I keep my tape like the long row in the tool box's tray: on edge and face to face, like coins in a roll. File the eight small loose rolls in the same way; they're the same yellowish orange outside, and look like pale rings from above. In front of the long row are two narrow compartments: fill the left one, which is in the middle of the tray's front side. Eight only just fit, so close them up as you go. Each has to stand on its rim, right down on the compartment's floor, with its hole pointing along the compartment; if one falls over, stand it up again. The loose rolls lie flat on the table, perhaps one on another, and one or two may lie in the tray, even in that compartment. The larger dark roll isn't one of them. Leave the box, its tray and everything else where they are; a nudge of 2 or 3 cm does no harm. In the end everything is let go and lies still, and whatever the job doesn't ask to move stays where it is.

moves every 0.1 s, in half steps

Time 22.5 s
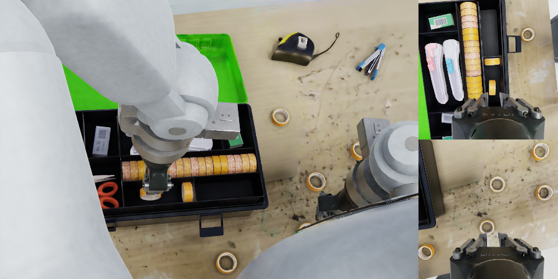C564 R584722314498600501600502498021e668609317 L510705322500600500507500400023e466549319

L505522503
L502526498
L500526500e492530506
L498520500e489524504
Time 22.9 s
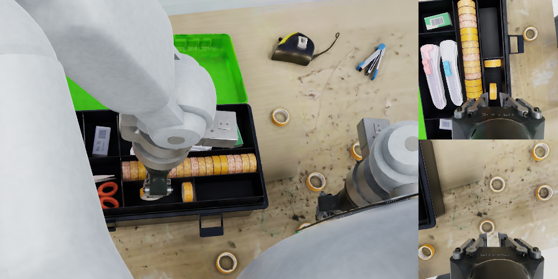C564 R584722314498600501600502498021e668609317 L510709322500600501506501400023e466554320

L500512500
L502506502
hold
L500500500500500500484
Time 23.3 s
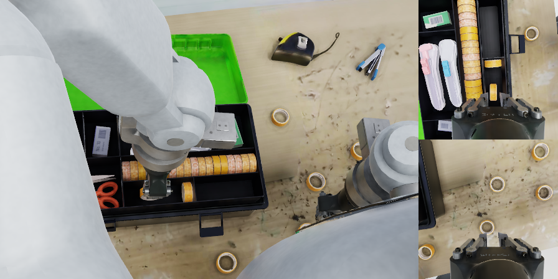C564 R584722314498600501600502498021e668609317 L510711322500600501506501400023e466556320

L500500500500500500484
L500500500500500500490
L500500500500500500495
L500500500500500500495
L500500500500500500495
L500484500
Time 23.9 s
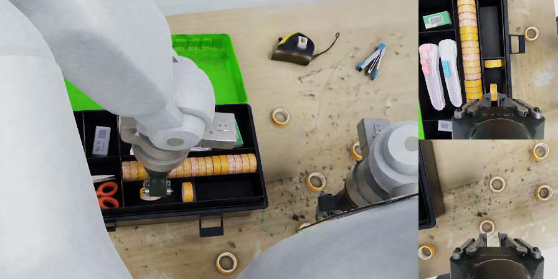C564 R584722314498600501600502498021e668609317 L510710322500600501506501400012e465555320

L500470500
L502458498498488498490
L501454496498476498490
L500464500498460498490
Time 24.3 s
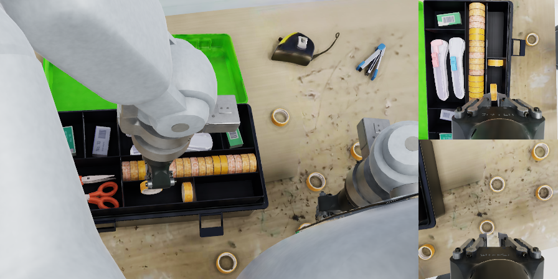C564 R584722314498600501600502498021e668609317 L510703322501600500520500402012e462550317

L502476498497448495490
L502482498497444495490e478490487
L503486495497444495490e490486490
L504488501498444498490
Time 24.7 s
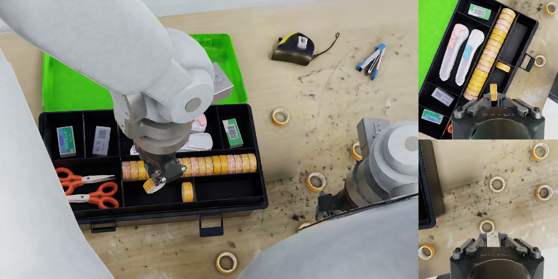C564 R584722314498600501600502498021e668609317 L511699323504600499559497419012e456549314

L506490499497442497490
L515494499497444495490
L515500497497444495490
L515504495497444495490
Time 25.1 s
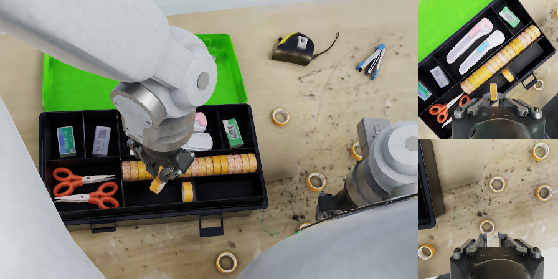C564 R584722314498600501600502498021e668609317 L512698324507600500588494452012e451551312

L515504495497444495490
L515504495495444495490
L515502495495444495490e451550482
L515502499497448495490e442562476
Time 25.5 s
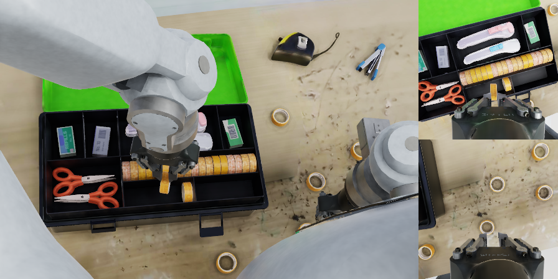C564 R584722314498600501600502498021e668609317 L514699324510600501599491493012e445558310

L520504494497454495490
L517502496499470496490
L512500494498482498490e464552479
L505500495498490500490e468546480
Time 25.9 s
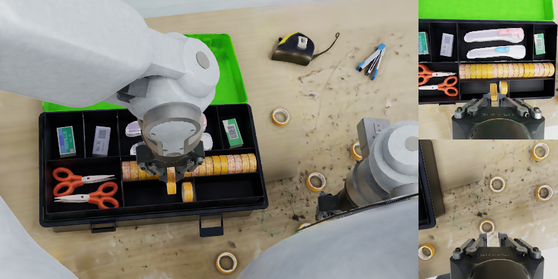C564 R584722314498600501600502498021e668609317 L516699324510599503599489512012e438566307

L509500496
L504498499
hold
hold
R500506500 L509506498
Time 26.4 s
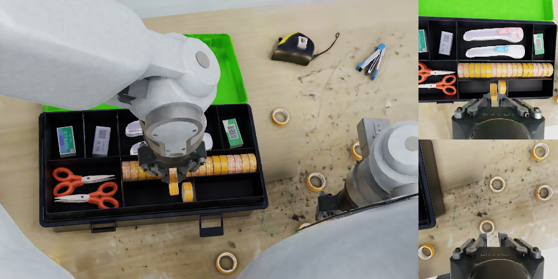C564 R584722314498600501600502498021e668610317 L517700324511599502598489514012e437570306

R502514500 L516514500500502498490
R504528499 L512528503e487558493
R507540497 L503540505e479574485
R507544495 L500542500
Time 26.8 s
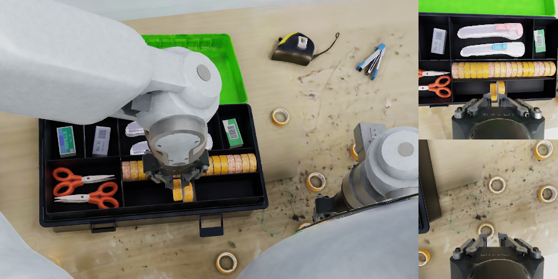C564 R584727314498600502600502498021e667611317 L519705323512599503598488513012e436578305

R503546495 L500536502
R501534494 L505526505e495546493
R503522497 L512518503e494552490
R500510498500500500478 L510508502
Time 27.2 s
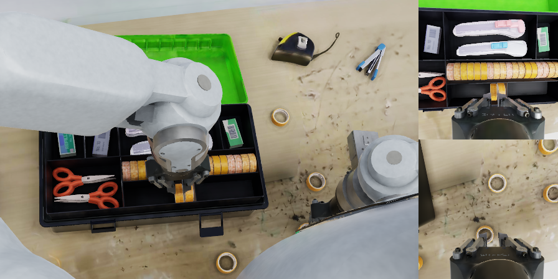C564 R585734314498600502600502498017e665614318 L520711324512599502598488513012e435587304

R501504496500498500478 L499506504
R499502496498498500488 L495506503
R499500496 L498504502e488528483
R498488498e506500491 L498504502500500500514e486534480
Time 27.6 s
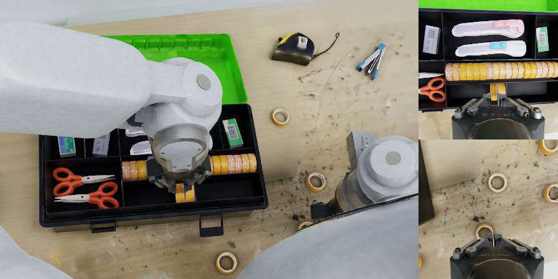C564 R585734314499600501600501498003e665613318 L520711324512599502598488513013e434589303

R498474498e511494488 L498502502500498500506
R496446499 L496498501
R494424499499500504497 L499490504
R475400509499492520497 L500478502e488512483
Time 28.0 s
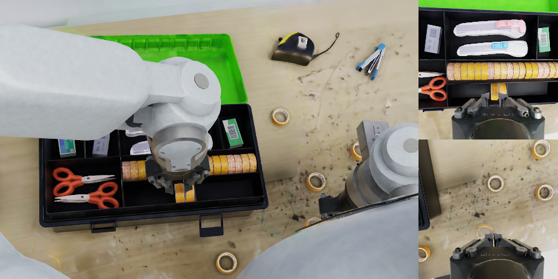C564 R585725313498600500600502498003e668610316 L520711324512599502598488514018e433591302

R464384512496486534497 L500466502e482514479
R448392523494484542497 L509452498503498488500
R430408529495482548497e537446453 L515436499505496479500
R416436536495482548497e516482477 L518436502508490465510
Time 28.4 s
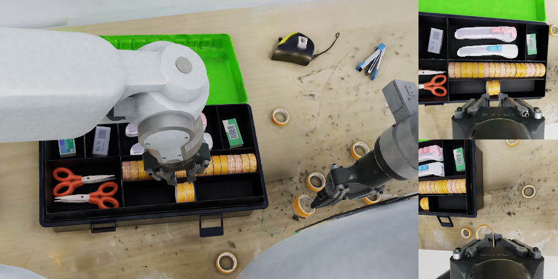C564 R571702317464593492592537512003e678596307 L521700324523597506596477516019e425591291

R409460537494482546497 L526442502511486451510e426516374
R401480539494482546497 L523450497512484447507e433526362
R396488542494482544497 L526454494510484447500
R409494539494486534497 L527458498510486455500
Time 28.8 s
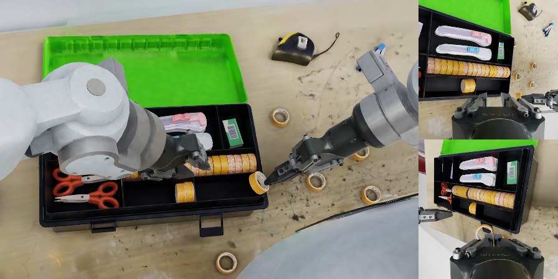C564 R549696323438576481573565521003e675601311 L527689325555581518578442522027e413593268

R420496535496490526497 L527464500509488461500
R443498524499496514497 L527482500506494475500
R463500516 L518504502502496490500
R482498508 L509506504
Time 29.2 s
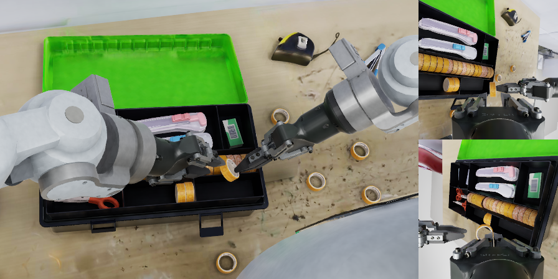C564 R539696327432570478566572522003e669607317 L531686325566571524567430523027e412594261

R490496506e493494513 L504504501
R497498503e498492510
hold
hold
